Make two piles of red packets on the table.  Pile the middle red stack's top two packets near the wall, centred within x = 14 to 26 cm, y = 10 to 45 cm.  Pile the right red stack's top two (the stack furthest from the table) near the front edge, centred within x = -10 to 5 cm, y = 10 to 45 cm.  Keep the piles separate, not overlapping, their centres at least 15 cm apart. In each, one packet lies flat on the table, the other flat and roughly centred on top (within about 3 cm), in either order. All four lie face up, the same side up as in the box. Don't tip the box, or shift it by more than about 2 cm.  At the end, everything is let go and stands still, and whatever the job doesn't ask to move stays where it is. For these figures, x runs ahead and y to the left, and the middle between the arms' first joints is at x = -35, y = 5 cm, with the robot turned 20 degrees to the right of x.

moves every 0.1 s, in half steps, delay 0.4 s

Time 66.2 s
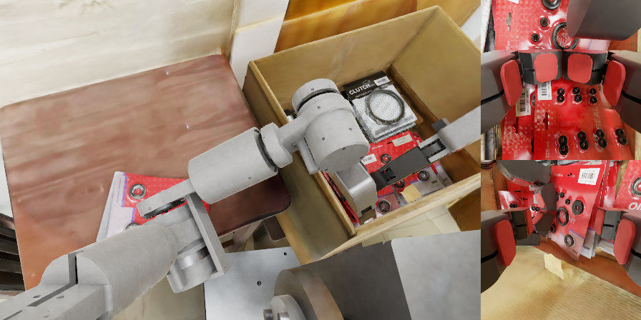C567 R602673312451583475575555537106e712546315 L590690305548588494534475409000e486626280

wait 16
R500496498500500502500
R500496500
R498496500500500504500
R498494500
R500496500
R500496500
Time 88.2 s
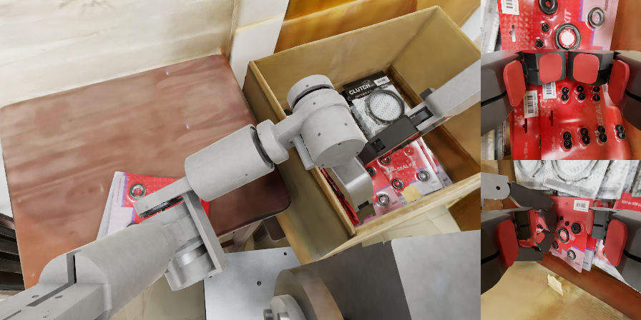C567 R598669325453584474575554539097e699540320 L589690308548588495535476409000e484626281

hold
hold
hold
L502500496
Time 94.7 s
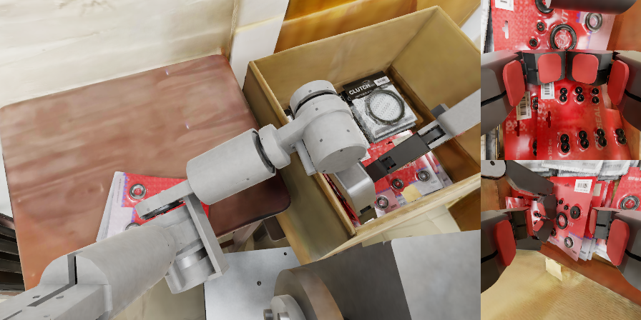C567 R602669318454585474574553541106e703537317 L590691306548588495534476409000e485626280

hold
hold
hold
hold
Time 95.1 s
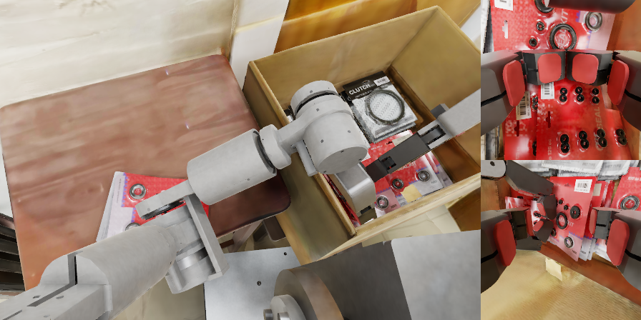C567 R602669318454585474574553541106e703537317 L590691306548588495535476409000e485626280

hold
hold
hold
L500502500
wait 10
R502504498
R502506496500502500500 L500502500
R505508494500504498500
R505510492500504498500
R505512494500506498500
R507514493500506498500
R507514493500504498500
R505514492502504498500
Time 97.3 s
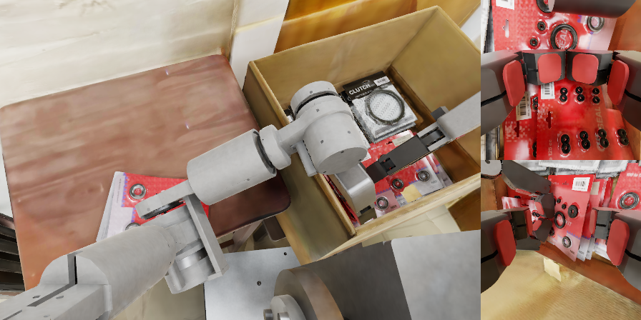C567 R603671317454585475576553539106e704537316 L590691306548588495535476409000e485626280

R503510494
R502506498500502498500
hold
hold
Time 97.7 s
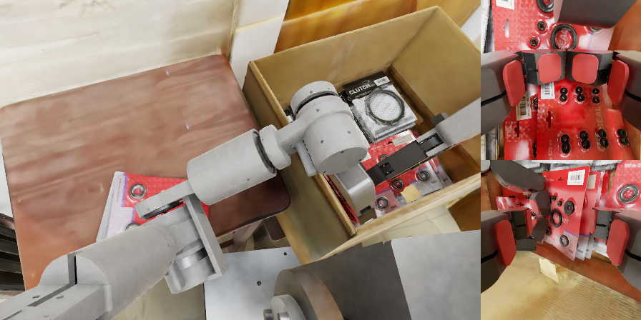C567 R604674315454586477578551536106e704537316 L590691306548588495535476409000e485626280

hold
L500502500
hold
L502502500
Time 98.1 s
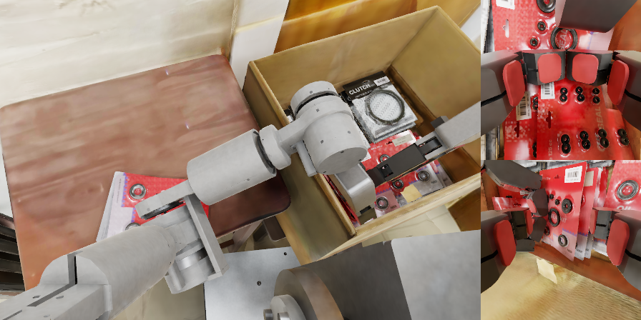C567 R604675315455586478579550535106e704536316 L590691306548588495535476409000e485626280

L500502498
L500502498
L500504500500500498500
hold
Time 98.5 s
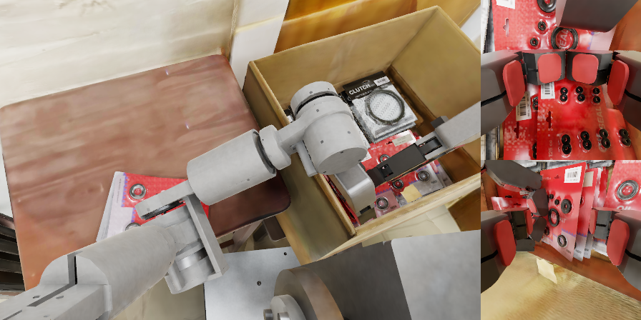C567 R604675315455586478579550535106e704536316 L590691306548588495535476409000e485626280

L500500500
hold
L498500500
hold
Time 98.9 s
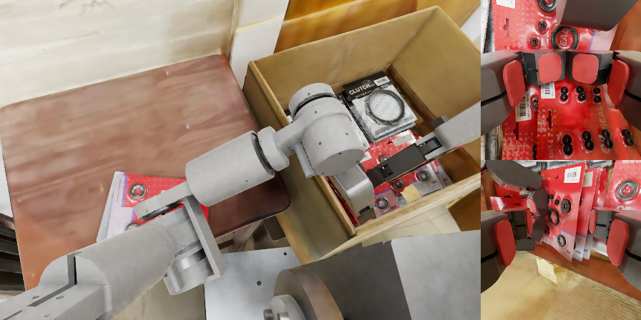C567 R604675315455586478579550535106e704536316 L590692307548587496535476409000e484627280

R500504496500502498500
R501508492502504496500
R499510490503506494500
R497514490503506494500
R495512491502504496500
R495508493
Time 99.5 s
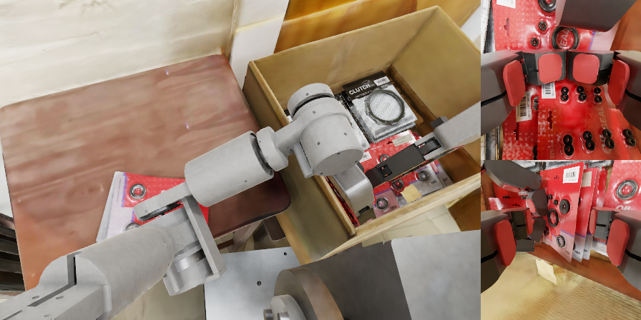C567 R604675315455587479580549535106e704536316 L589692307549587496534476409000e484627280

R492504495
R492500495
R494498497
R496498498
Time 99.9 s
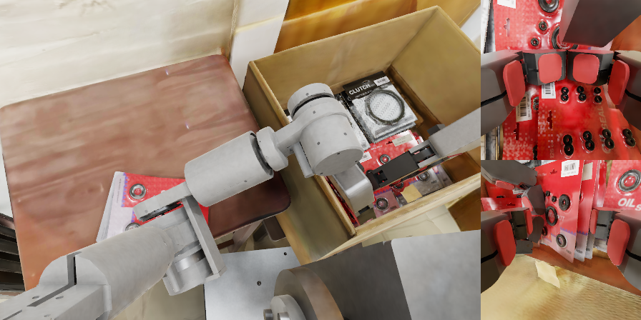C567 R604678313457589482583546532106e701533316 L589691307549587496534476409000e484627280

hold
hold
hold
hold
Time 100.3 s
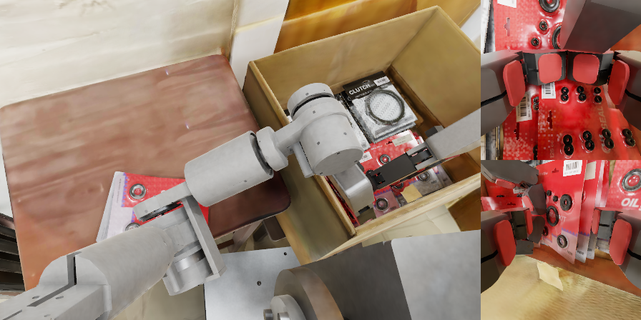C567 R603678312458589482583546533106e699533316 L589691307549587496534476409000e484627280

R498496500500502502500
R498490500 L500500498
R498484500497500506500 L500498500
R498480500497500510500
R500482498497500512500
R500482500497500510500
R498482500495500509500 L502498498
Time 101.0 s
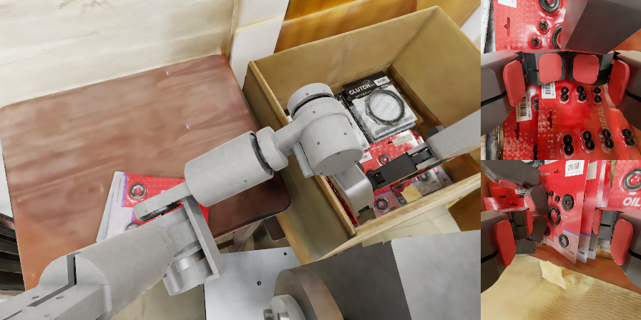C567 R602676312456588482582548532106e702534315 L589692306548587496534476409000e484627280

R498482500495500511500 L502496498
R500482498497500512500 L500496500
R500482498497500510500 L500496500
R500488500497500508500
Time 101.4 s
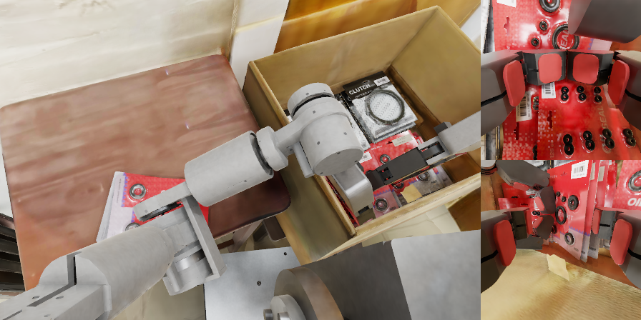C567 R602672312450584480578554531106e709537313 L589692306548587496534476409000e484627280

R498492500497500506500
hold
hold
hold
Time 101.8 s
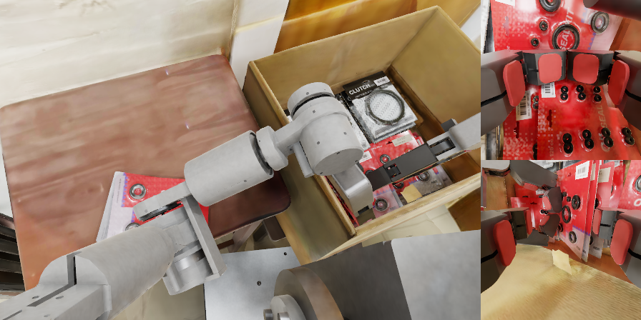C567 R602669312444579478574561530106e715540311 L589691306548588495534476409000e484627280

hold
R500498500
R500496500 L500498500
R498494500498500502500 L500496500498500500500
R498492498498500504500 L500496500
R498490500497500506500 L502496500
R498488498 L502496500
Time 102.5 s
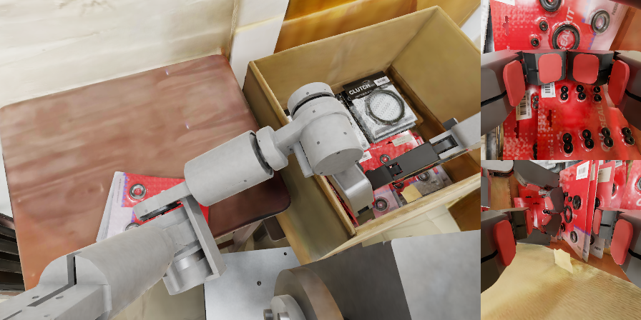C567 R602668311442578477573562529106e716542310 L589691306548588495534476409000e484627280

R498488498498500504500 L500496500
R498490498 L500494500498500502500
R498492498498500504500
R498496500
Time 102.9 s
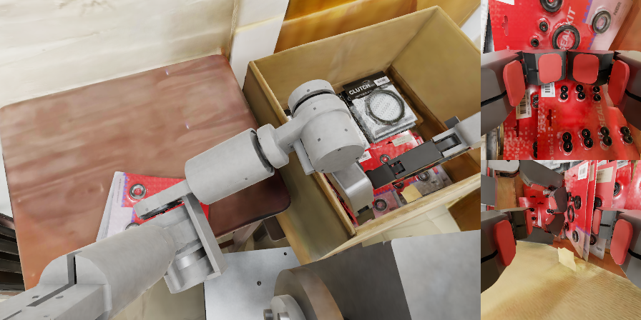C567 R601666311440576476571565528106e718543309 L588691306548588495534476409000e485626280

hold
hold
hold
hold
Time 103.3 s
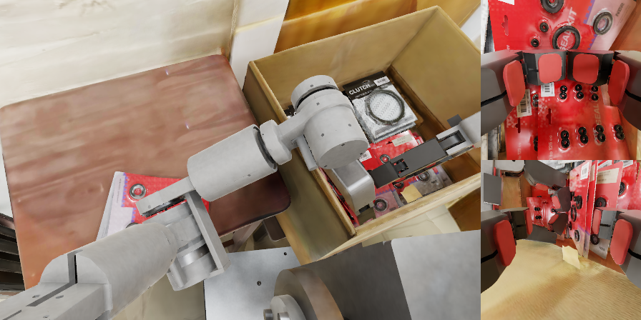C567 R601664311438574475569567527106e719544309 L588690306547588494535475410000e485625281

hold
R498502500
hold
R498504500
R498504498
R498504498
R496504498
R496506498500500502500
R496504498
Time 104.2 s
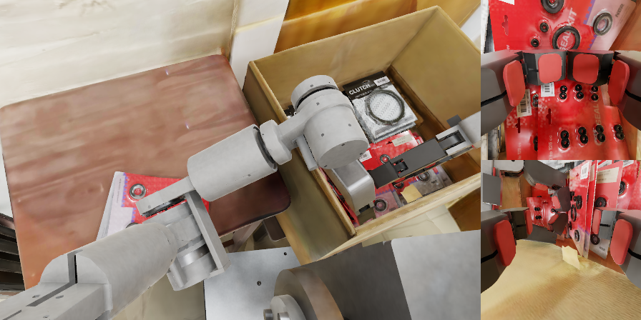C567 R600664311438574474569567527106e719544309 L588690306547588494535475410000e485625281

hold
hold
hold
hold
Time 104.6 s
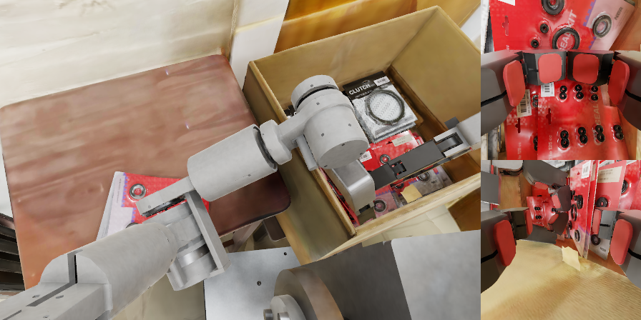C567 R600665310437574474568568527106e719545309 L588690306547588494535475410000e485625281

hold
L500498500
L500498500502500498500
L500494500
L502490500
L498488498
L498484500
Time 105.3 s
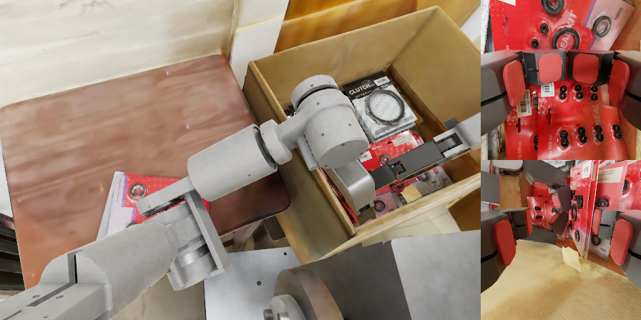C567 R599665310437573474568568527106e719545309 L589690306547588494535475409000e485625281

L496480500
L496478498
L491476495
L483476492e488488517
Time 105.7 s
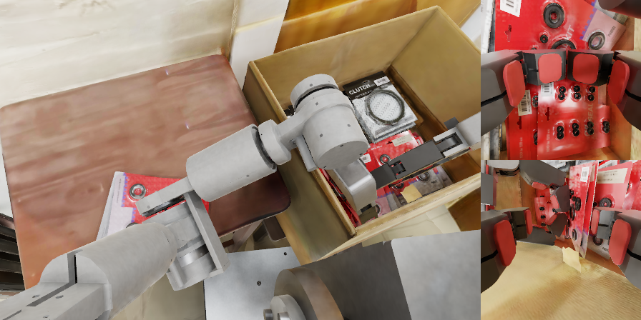C567 R599665310437573474568568527106e719545309 L589688306548588494535476409000e485625281

L475486489500500504500e484488518
L469494489497502508500
L466498484497502510500
L464500482497502512500
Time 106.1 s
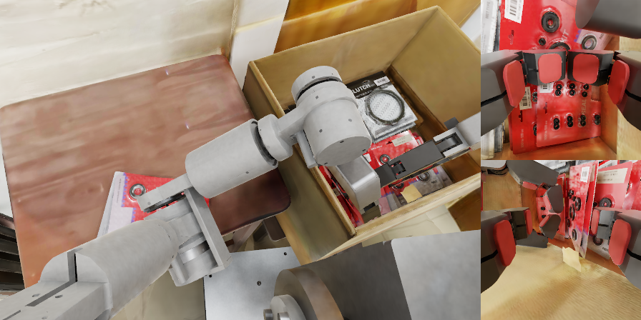C567 R599665310437573474568568527106e719545309 L588682305548588494534475409000e486624283

L467502486497504510500
L477502489497504508500
L487502494
L496500498e491496505
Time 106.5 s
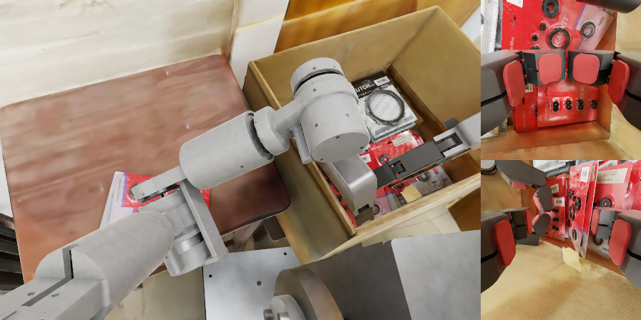C567 R599665310437573474568568527106e719545309 L581681303543590492535476410000e484621286

Le489498505
hold
hold
hold
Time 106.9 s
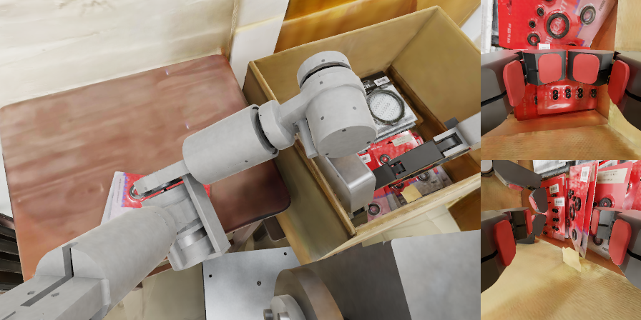C567 R599665310437573474568568527106e719545309 L577681301538592490534476409000e485619287

L498502500
L498504500
L500506500
L498506500
hold
L500504500
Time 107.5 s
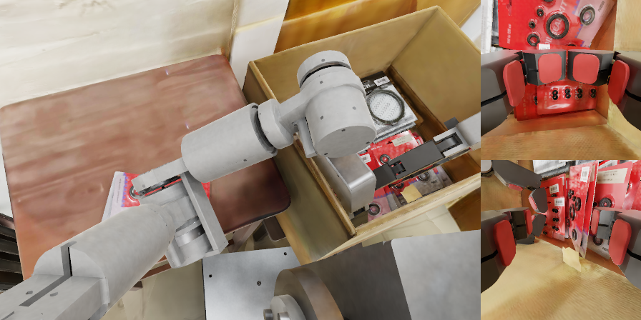C567 R599665310437573474568568527106e719545309 L577681301538592490534476409000e484619288

L500504500
L498504500
L498506500
L500506500
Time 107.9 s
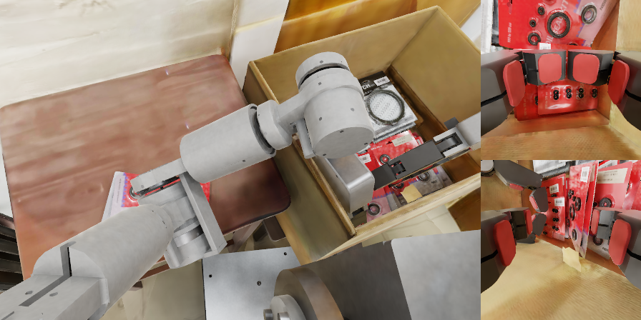C567 R599665310437573474568568527106e719545309 L577682301538592490534476409000e484619288

L500504500
L500504500
L500504500
L500504500
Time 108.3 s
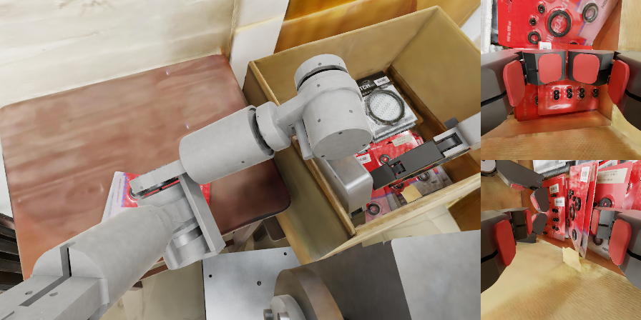C567 R599665310437573474568568527106e719545309 L577683301538592490534476409000e483620288

L498504500
L498504500
L500506500
L500506500
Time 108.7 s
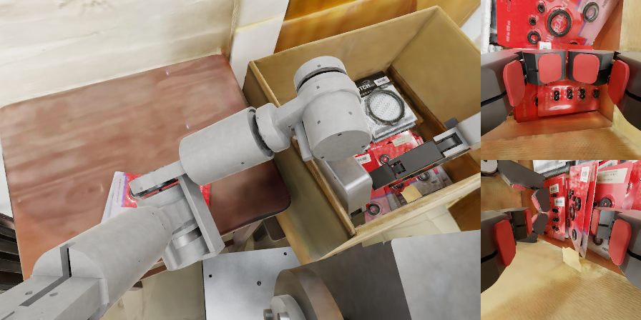C567 R599665310437573474568568527106e719545309 L577684301538592490534476409000e483620287

L500504500
L500504500
L500506500
L500506500
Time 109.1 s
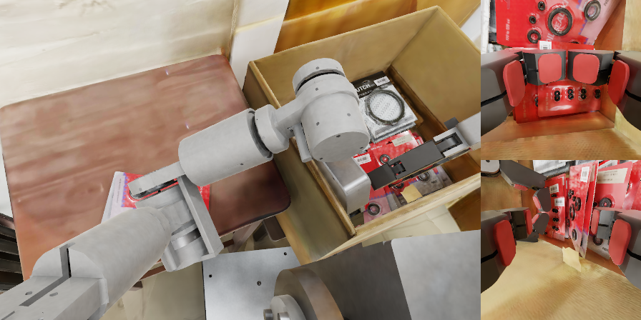C567 R599665310437573474568568527106e719545309 L577685301538592490534476409000e483620287

L500504500
L500504500
L498504500
L500504500
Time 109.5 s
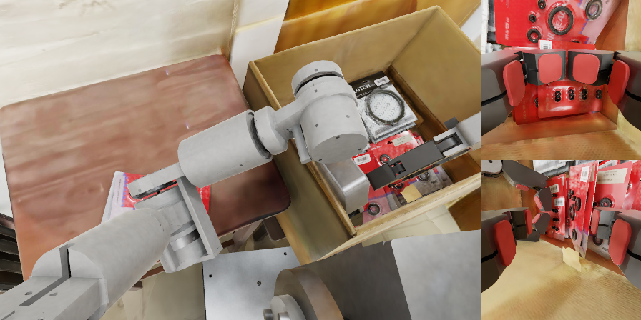C567 R599665310437573474568568527106e719545309 L577686301538592490534476409000e482621287

L500506500
L500504500
hold
hold
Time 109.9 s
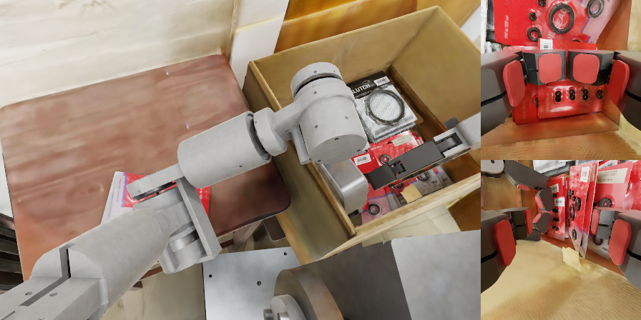C567 R599665310437573474568568527106e719545309 L577687301538592490534476409000e482621286

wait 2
L500504500
L500504500
L500504500498500502500
L500504500
L500504500
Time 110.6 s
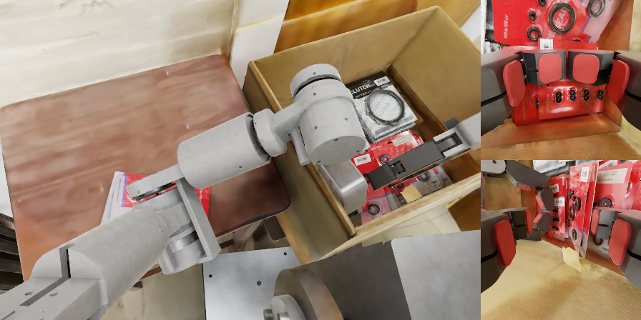C567 R599665310437573474568568527106e719545309 L577687301538592490534476409000e482621286

L500504500
L500504500e505508491
L500504500e505508491
L500506498
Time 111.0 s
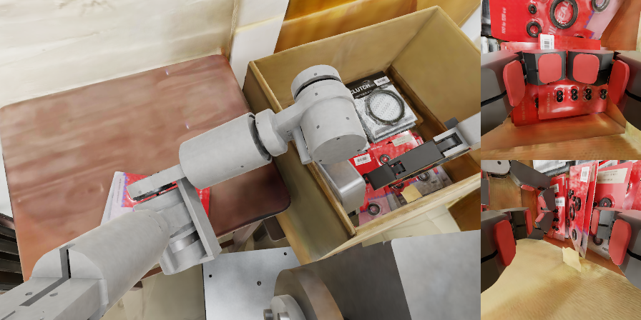C567 R599665310437573474568568527106e719545309 L576689300537592489535475409000e482622286

L500506498
L500500500
L500500500
hold
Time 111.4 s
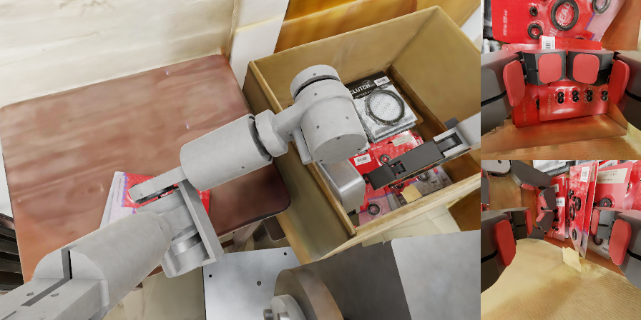C567 R599665310437573474568568527106e719545309 L576689301537592489535476409000e483622285

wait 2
R498498500500500502500
R496496500
R498496500500500502500
R498496500500500504500
R496496498
R496498498498500504500
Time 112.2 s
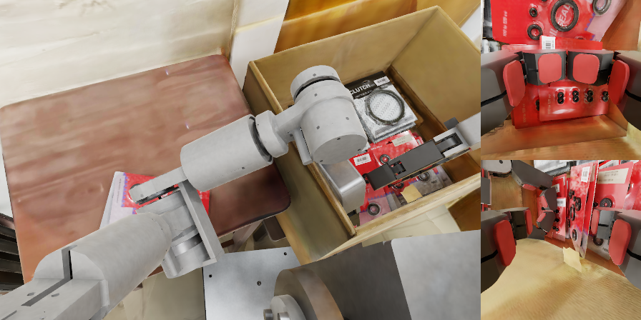C567 R599665310437573474568568527106e719546309 L577689301538592490535476409000e483622285

R496498500
R496496500
R496496498500498502500
R496498498
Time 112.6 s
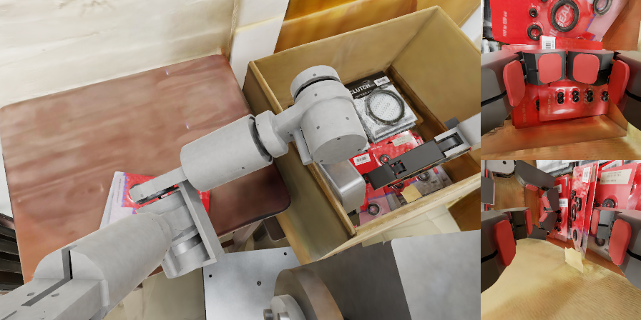C567 R598664310435572474566570527106e720546309 L577689301538592490535476409000e483622285

R496500500500498504500
R496500500
R496498498
R496498498
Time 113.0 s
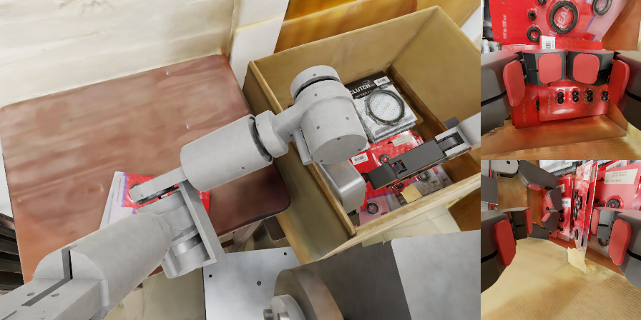C567 R598664310434570473565571527106e720547309 L577689301538592490535476409000e483622285

R496500500498500502500
R496500500
R496502498
R496502498
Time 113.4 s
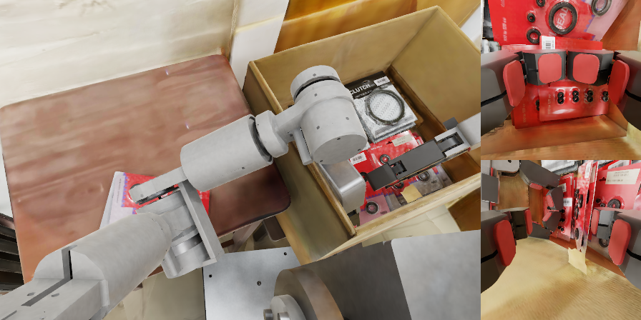C567 R597664309434569472564572527106e720548310 L577689301538592490535476409000e483622285

R496502500
R496502500500500502500
R496502498
R496502498
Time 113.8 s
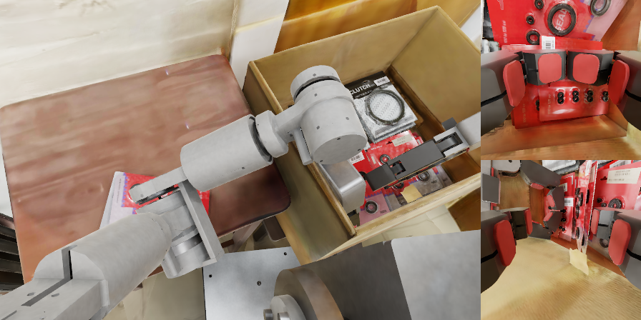C567 R596664309433569472564573526106e720549310 L577689301538592490535476409000e483622285

R496504500
hold
R498502500
R496502500
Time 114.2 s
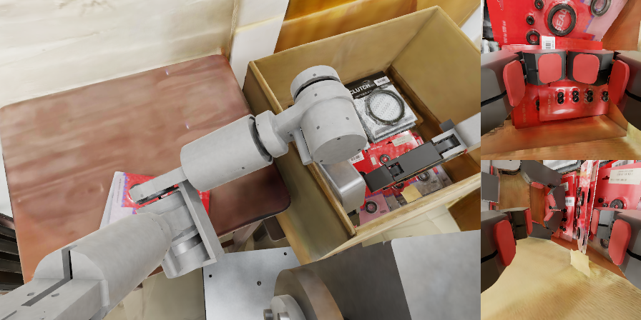C567 R596664308433568471563573526106e720550310 L577689301538592490535476409000e483622285

R496502500500500502500
R496504500
R496504498
hold
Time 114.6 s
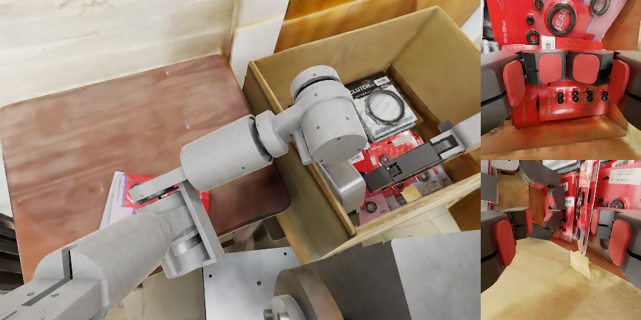C567 R595665308433568471563573526106e719550311 L577689301538592490535476409000e483622285

hold
hold
hold
hold
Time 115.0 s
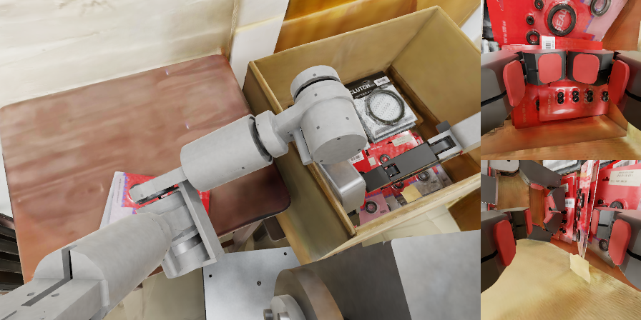C567 R594666308432568472563574526106e719551311 L577689301538592490535476409000e483622285

R502502500
R502504502
R504506502
R508506503
R508508503498500502500
R508508501
R506506501
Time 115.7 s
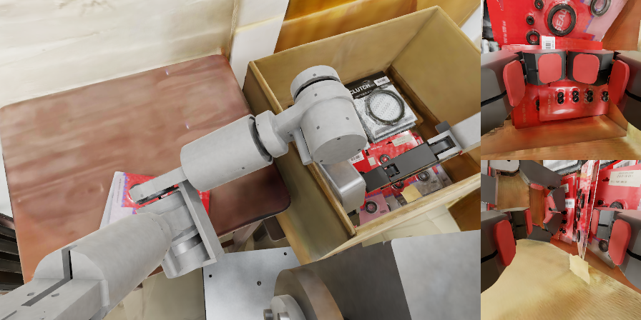C567 R594666309432568472562574527106e719552311 L577689301538592490535476409000e483622285

R504504502
R502502502
hold
hold
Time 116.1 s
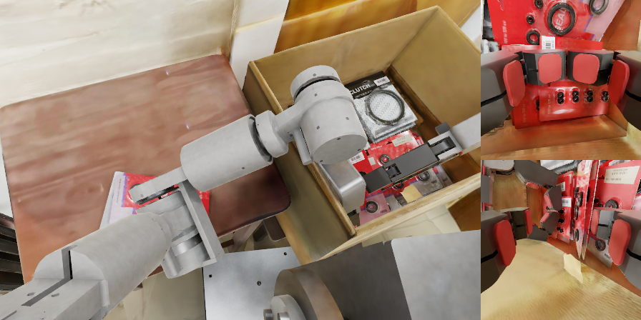C567 R596668308432567471562574526106e720553311 L577689301538592490535476409000e483622285

hold
R498498500
R496494498
R494490497500500502500
R492486495
R494488497500500502500
R496492498
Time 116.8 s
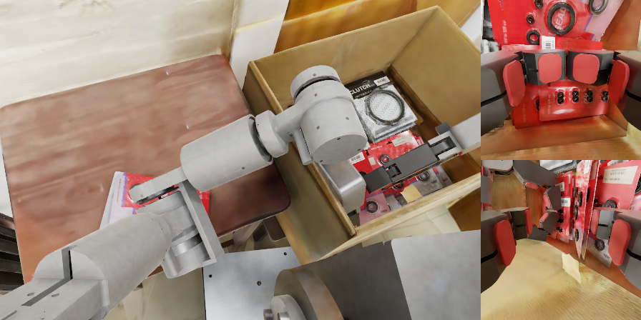C567 R596668309432567471562574525106e720553311 L577689301538592490535476409000e483622285

R496496502494506499500
R497500508490510497500
R499504510485512494500
R499504510481512492500
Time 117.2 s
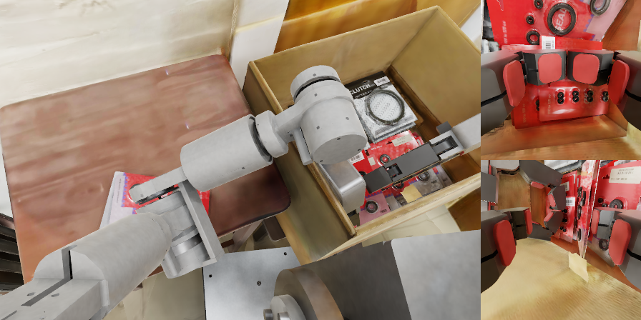C567 R595666308431566470561575525106e720553311 L577689301538592490535476409000e483622285

R495504506481502492500
R494504503483492492500
R494504501481484492500
R492502499481480492500
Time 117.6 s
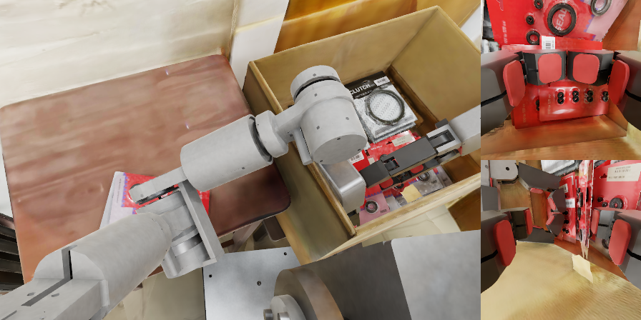C567 R594666310430565470564575514106e718553312 L577689301538592490535476409000e483622285

R490502497483480494500
R491502495483478494500
R494502495487482494500
R495500493492488497500
